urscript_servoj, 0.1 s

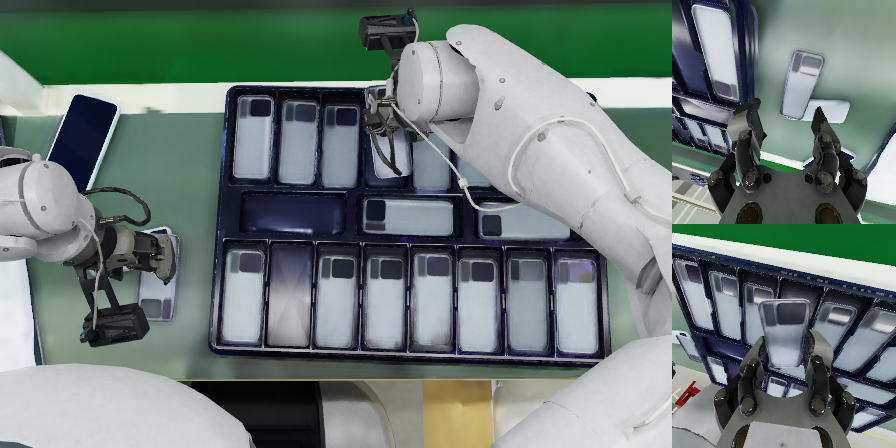R joints 2 -34 -17 -92 16 23 48, 451 -249 100, 18 22 -96, 17 -97 -19, 53. L joints -8 -55 34 -115 101 -47 5, 252 86 89, -14 -21 -97, -17 97 -18, 65. Camera 151 -196 900, 19 3 -98, 0 -100 -3
servoj([0.0303, -0.5919, -0.3019, -1.6135, 0.2738, 0.3929, 0.8438]) # right
rq_move(144) # right
servoj([-0.1475, -0.9673, 0.5902, -2.0008, 1.7701, -0.8170, 0.0830]) # left
rq_move(118) # left

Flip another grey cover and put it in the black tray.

servoj([0.0406, -0.6593, -0.3102, -1.5615, 0.2858, 0.4812, 0.8966]) # right
rq_move(167) # right
servoj([-0.1817, -1.0287, 0.6317, -2.0325, 1.7404, -0.8414, -0.0117]) # left
rq_move(116) # left
